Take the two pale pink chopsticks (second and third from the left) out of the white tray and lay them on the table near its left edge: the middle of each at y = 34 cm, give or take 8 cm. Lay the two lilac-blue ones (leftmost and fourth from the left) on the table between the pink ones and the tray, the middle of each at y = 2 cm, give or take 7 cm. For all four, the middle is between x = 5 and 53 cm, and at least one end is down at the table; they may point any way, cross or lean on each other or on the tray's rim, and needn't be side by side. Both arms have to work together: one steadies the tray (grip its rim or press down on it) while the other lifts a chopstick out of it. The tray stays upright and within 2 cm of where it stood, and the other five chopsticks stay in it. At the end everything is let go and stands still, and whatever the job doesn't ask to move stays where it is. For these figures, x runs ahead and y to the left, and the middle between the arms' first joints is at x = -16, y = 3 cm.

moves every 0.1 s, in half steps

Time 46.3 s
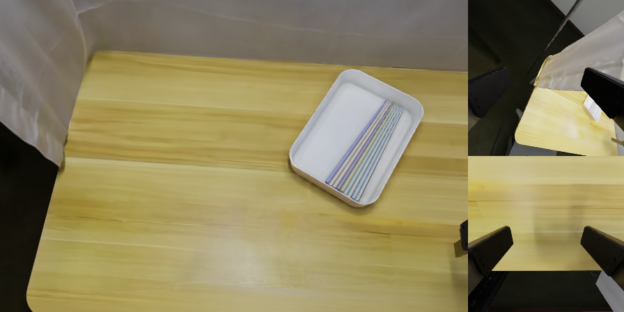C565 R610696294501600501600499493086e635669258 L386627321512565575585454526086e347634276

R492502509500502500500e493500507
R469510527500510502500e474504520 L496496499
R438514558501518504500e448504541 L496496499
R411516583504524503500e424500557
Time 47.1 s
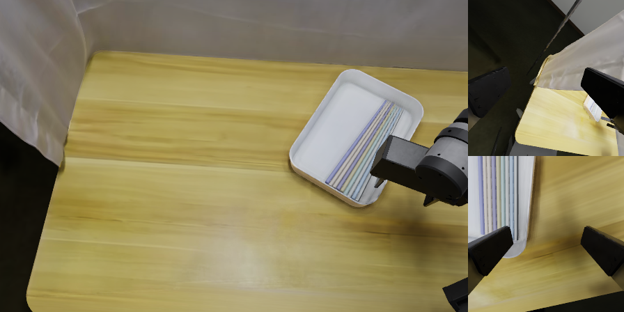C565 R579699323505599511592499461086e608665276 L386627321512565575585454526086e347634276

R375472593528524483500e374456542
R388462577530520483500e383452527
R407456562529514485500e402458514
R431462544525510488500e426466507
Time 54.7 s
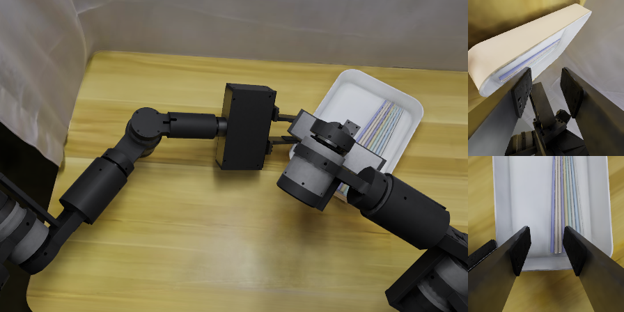C565 R550696342525590535581501441039e580656281 L534695354594532514514429569033e423667289

R498512498500500500495e513496506 L500508498500500500494
R500512498500502500489e515494507 L500506500500500500491
R500514498500502500490 L500508498500500500492
R498512498 L500508498
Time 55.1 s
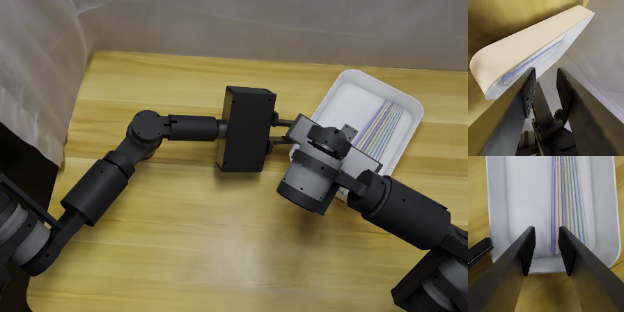C565 R549700342525590534580501440027e582656282 L534697354594532514514429569023e424667288

R500512498500500500491 L500508500498500500494
R500512498500500500492 L500506500500500500495
R500510498 L500504498
R500510500e509494506 L500504498
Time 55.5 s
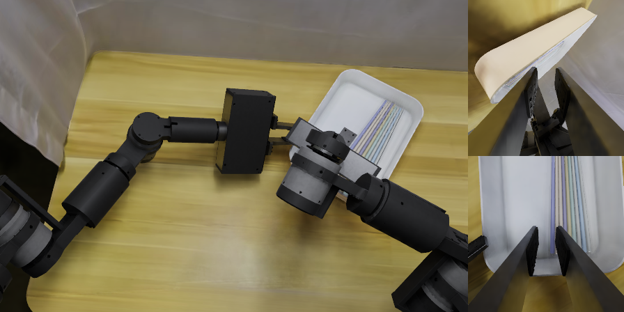C565 R549702341525591534580500440020e583657281 L534699354594533514514429569019e424668288

R500506500e509490508
R500504500 L500502500
R500506500 L500504500
R500506500 L500504500
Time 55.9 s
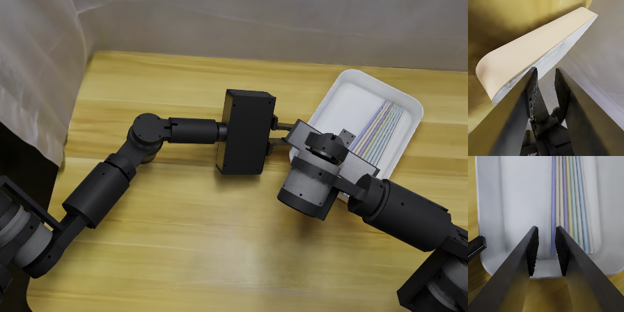C565 R549703341525591534580500440020e584656282 L534699354594532514514429569019e424668288

R500506500500502500500 L500504500
R500506500
R500504500 L500502500
R500504500e507492505
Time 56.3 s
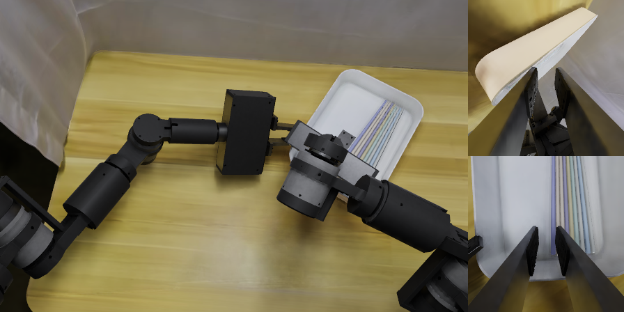C565 R549704341525591534580501440020e584657281 L534699354594532514514429569019e425668287

R500506500e509492506 L500504500
R502504502 L500504500
R500504500
R500504500 L500504500
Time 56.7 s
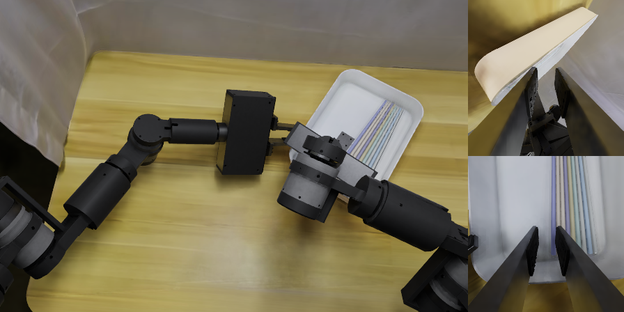C565 R549706341525591534580500440020e585656282 L534699354594532514514429569019e425668287

R500504500 L500504500
R500504500 L500504500
R500506500 L500504500
R500506500 L500504500
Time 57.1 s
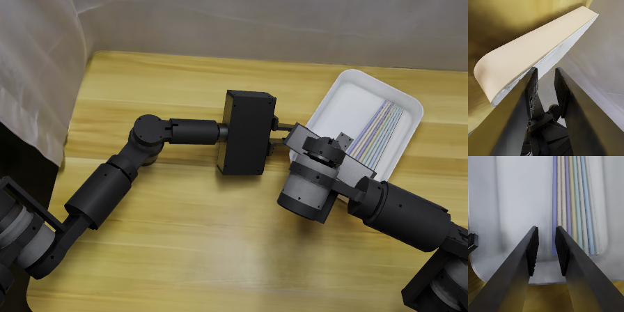C565 R549706341525591534580501440020e585656282 L535699354594531514514429569018e425668287

L500504500
L498504500
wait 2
R502506502
R501514504500502500500
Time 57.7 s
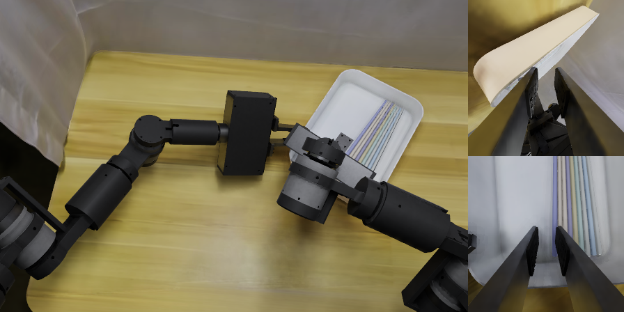C565 R549708342525591534580501439020e585656282 L535700354594531514514429569018e426668287

R501516504
R502516502
R500514500
R500510500
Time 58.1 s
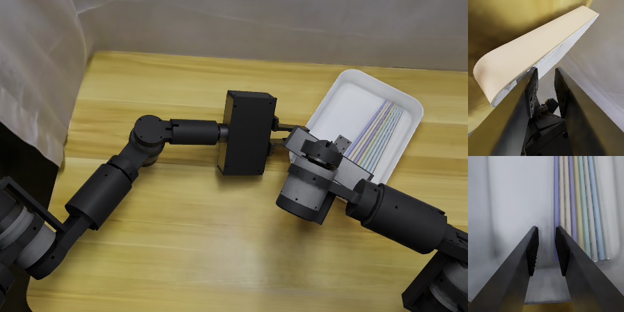C565 R549710342525591534579501439020e585657281 L535700354594531514514429569018e426668287

R500504500
hold
R495502503
R491502506
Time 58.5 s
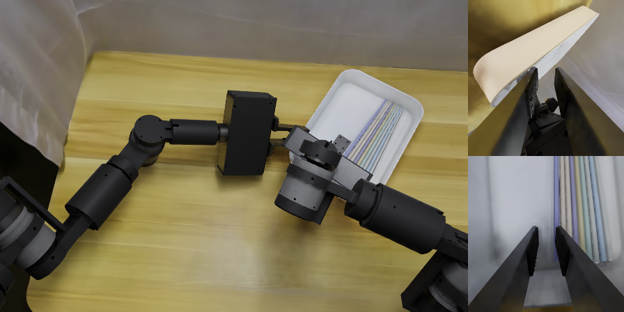C565 R549711343526590534579501439020e584657281 L535700354594531514514429569018e426668287

R484500509e490482510
R482500511e488480510
R488500508
R489500506
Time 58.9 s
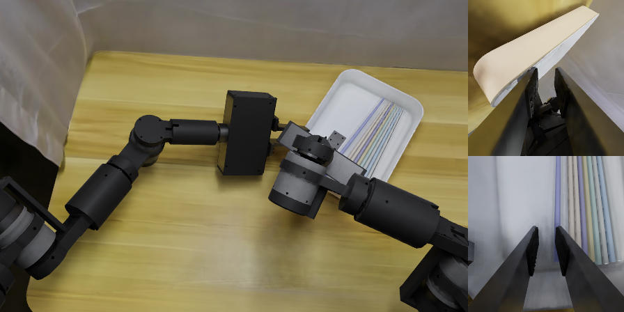C565 R547711344526590534579500439020e582654282 L535700354594531514514429569018e426668287

R487502506
R489502506
R493492503
R494486501
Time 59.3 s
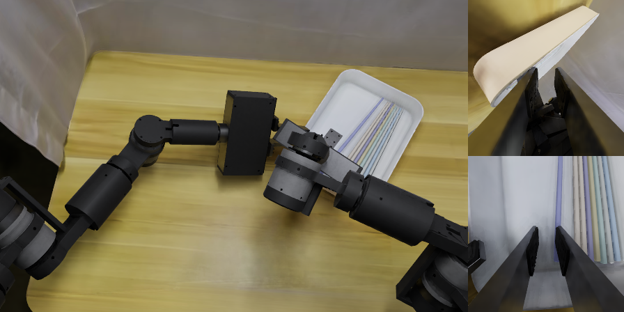C565 R545710345526590534579500439020e580653283 L535700354594531514514429569018e426668287

R503484496
R512482492
R518484489
R518486489
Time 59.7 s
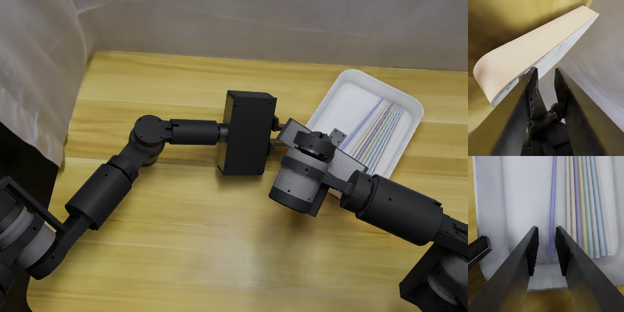C565 R547707343526591534579500439020e583653283 L535700354594531514514429569018e426668287

R511492494
R504498499
hold
hold
R500506500500504500500
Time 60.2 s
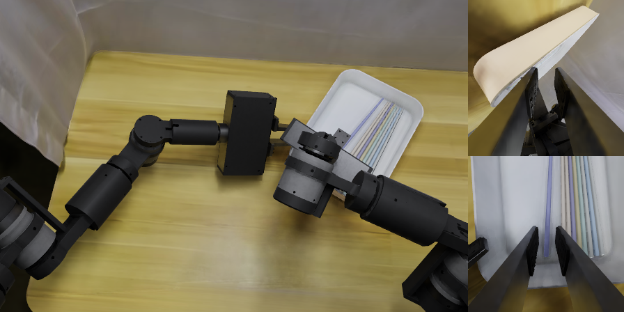C565 R548706343526590534579500438020e584653283 L535700354594531514514429569018e426668287

R498512500500508500500
R498516500500506500500
R498518500500504500500
R500516500
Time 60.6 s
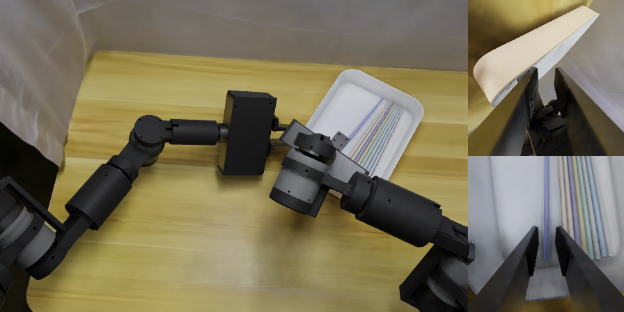C565 R548709343527591533576501435020e583654283 L535700354594531514514429569018e426668287

R500516500
R500514500
R500512498
R500506500
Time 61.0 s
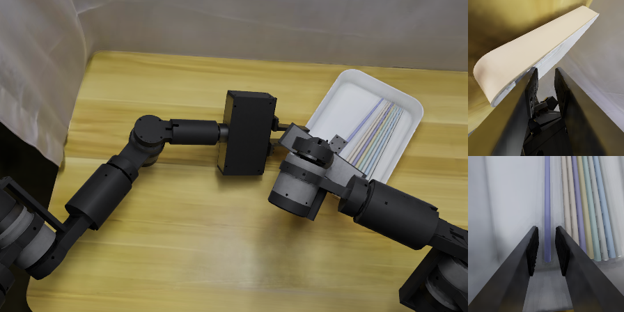C565 R548712343527591533576501435020e582655282 L535700354594531514514429569018e426668287

R500504500
R502502500500500500487
R502502498500500500487
hold
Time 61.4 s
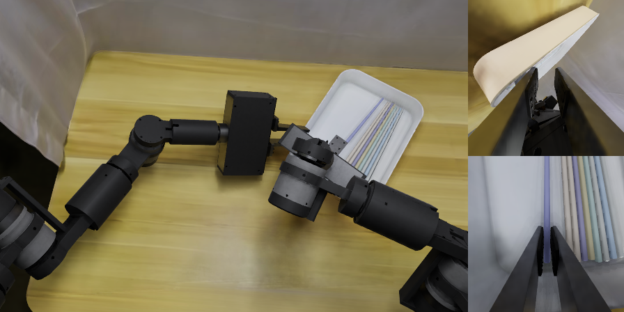C565 R548712343527591533576501435007e583655282 L535700354594531514514429569018e426668287

hold
R500494500e505490507
R500486500e504486509
R502480500
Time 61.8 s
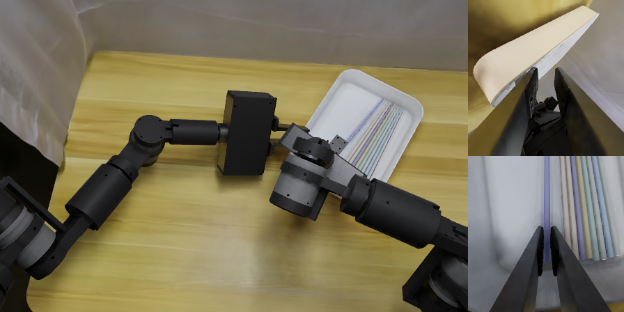C565 R548711343527591532576500435007e583654283 L535700354594531514514429569018e426668287

R500478500
R500478500
R500478500
R500478500
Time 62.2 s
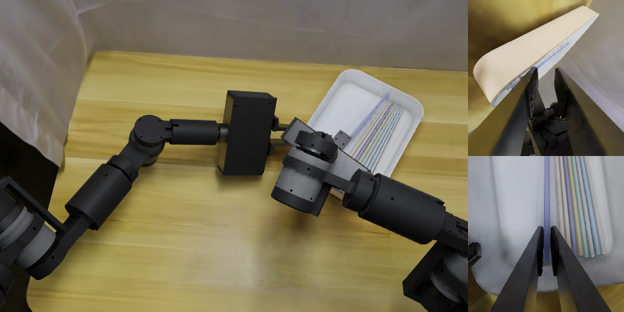C565 R549707343528590532576500435007e583652284 L535700354594531514514429569018e426668287

R500478500
R500476500
R500476500
R500478500
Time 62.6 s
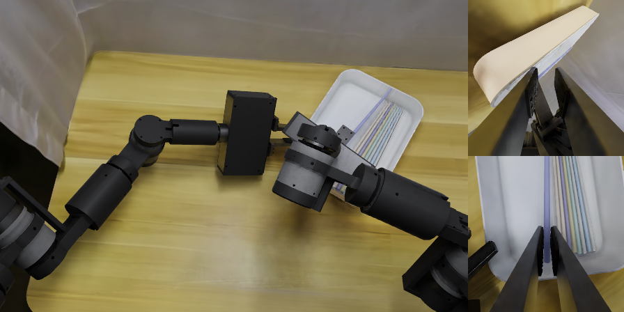C565 R549702343528590532576500435007e583650285 L535700354594531514514429569018e426668287

R500478500
R500478500
R500478500
R500488500
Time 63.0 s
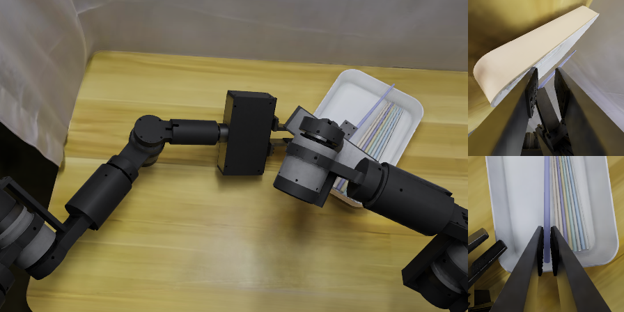C565 R549697343528590532576500435007e583648286 L535700354594531514514429569018e426668287

hold
hold
hold
L500498500502502500500e504496503
L500486498509506504500e499494506
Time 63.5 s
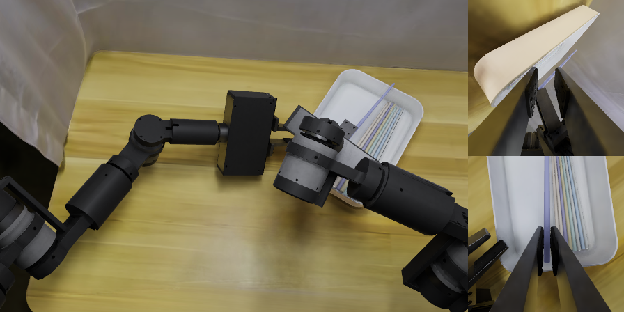C565 R549697343528590532576500435007e583648286 L535700354594531514514429569018e426668287

L498470498519510508500e492492511
L493456503528512511500e485490514
L488446512536512513500e483488515
L480440523542512516500e481486517
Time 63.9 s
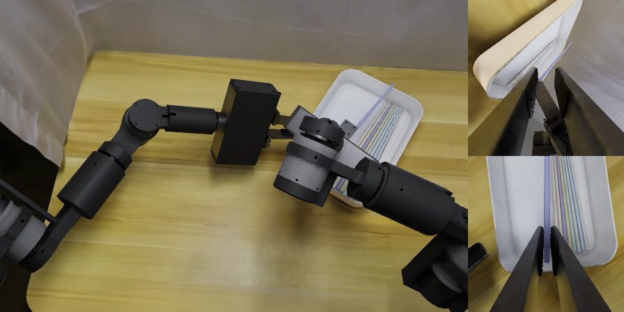C565 R549697343528590532576500435007e583648286 L533691355592538513527417548018e423666290

L470438531545508519500e478484518
L462436540545504519500e477486516
L457438547543500518500e479486514
L457442545538498517500e481488513
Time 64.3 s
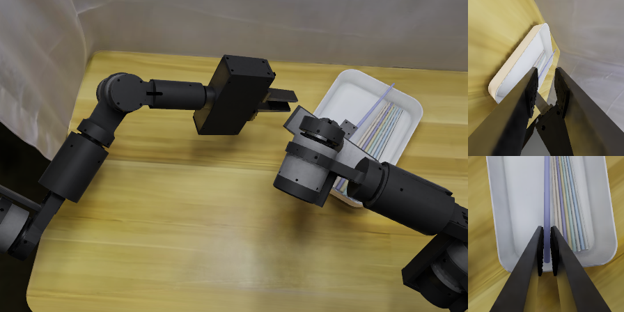C565 R549697343528590532576500435007e583648286 L525679363586544524540411519018e418663293

L464454538528496513500e486490510
L477470524517496507500e491494504
L490488508506500501500e496498501
L498498502
